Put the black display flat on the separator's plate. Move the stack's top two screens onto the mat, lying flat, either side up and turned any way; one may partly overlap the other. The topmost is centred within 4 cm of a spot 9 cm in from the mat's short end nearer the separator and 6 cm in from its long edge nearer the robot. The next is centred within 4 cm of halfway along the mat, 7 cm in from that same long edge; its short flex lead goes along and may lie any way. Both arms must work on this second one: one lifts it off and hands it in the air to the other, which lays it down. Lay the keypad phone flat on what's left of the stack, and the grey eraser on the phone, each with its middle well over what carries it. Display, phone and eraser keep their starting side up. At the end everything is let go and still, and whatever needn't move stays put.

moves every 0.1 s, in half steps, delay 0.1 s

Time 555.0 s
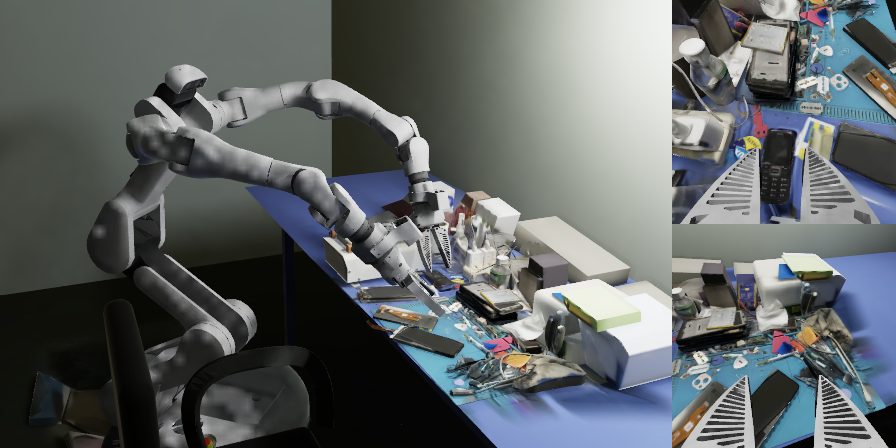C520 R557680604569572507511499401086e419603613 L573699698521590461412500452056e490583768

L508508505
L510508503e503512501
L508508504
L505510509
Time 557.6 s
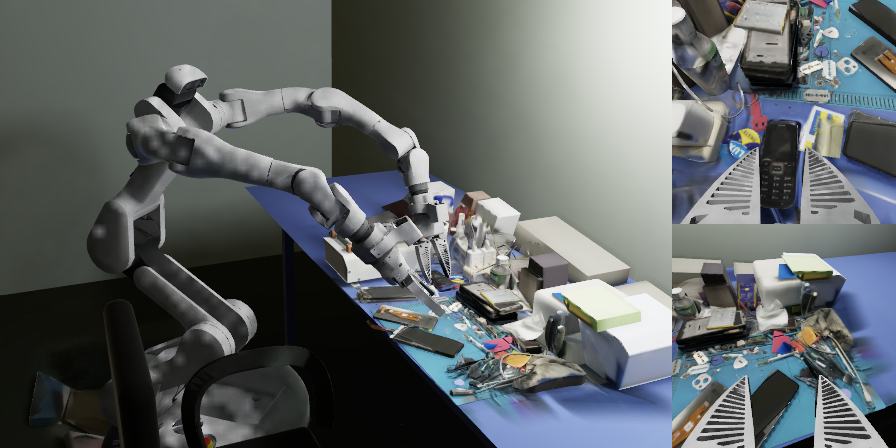C520 R557680604569572507511499401086e419603613 L573707699521590462411501454056e491589767

L496506495
L497504497498498501495
L497502497499498503495
L497500497499498503490
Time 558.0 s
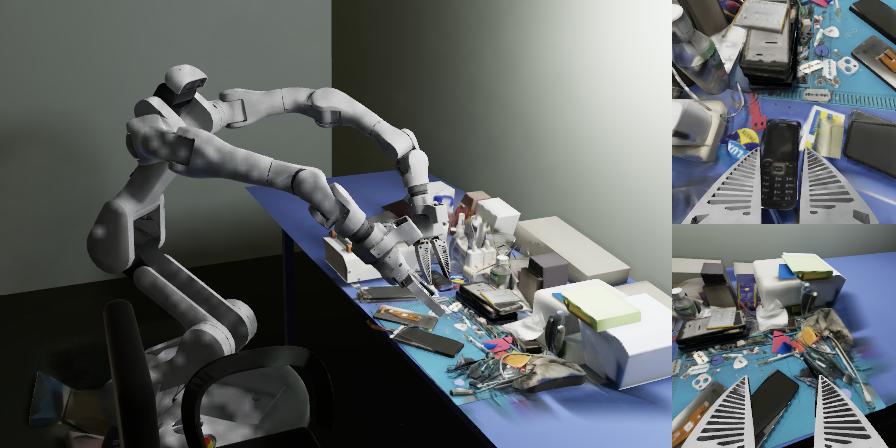C520 R557680604569572507511499401086e419603613 L573708699521590462412501453051e492589768

L497500497500498500490
L496502500500500500490
L494502500501500502495
L496502500499500503495
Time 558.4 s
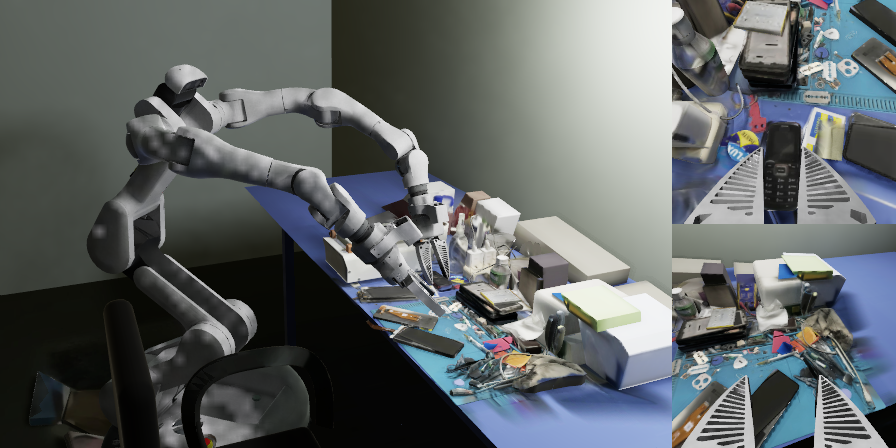C520 R557680604569572507511499401086e419603613 L573708698521590461412501453046e492589767

L499500503501500502495
L499500503500500500505
hold
hold
